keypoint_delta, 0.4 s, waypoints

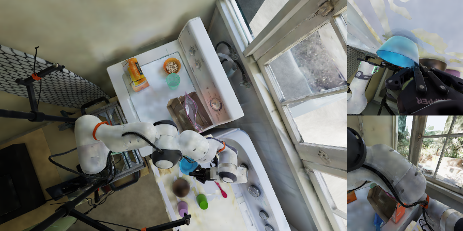R 114 1113 -292, -81 57 -13, 34 29 -90, 5. Camera 1171, 0 100 8, 100 0 0

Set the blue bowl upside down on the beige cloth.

R490392530508506475513512494
